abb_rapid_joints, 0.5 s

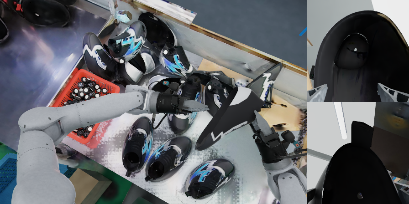R joints 113 22 -138 -97 129 15 47, 466 -162 354, 55 78 31, 46 4 -89, 71. L joints 52 -44 -26 -91 -125 27 -36, 425 -32 314, 23 -94 25, -26 19 95, 44. Camera 152 15 992, 31 16 -94, 45 -89 0
T_ROB_R: MoveAbsJ [113.5,21.7,-138.3,-97.0,128.9,14.9,46.5], vmax, fine, tool0;
T_ROB_R: g_MoveTo 71.4;
T_ROB_L: MoveAbsJ [52.0,-44.3,-26.2,-91.3,-125.2,27.5,-36.2], vmax, fine, tool0;
T_ROB_L: g_MoveTo 43.7;

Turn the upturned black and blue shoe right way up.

T_ROB_R: MoveAbsJ [97.0,6.4,-137.0,-97.2,132.1,5.3,49.6], vmax, fine, tool0;
T_ROB_R: g_MoveTo 32.2;
T_ROB_L: g_MoveTo 43.6;
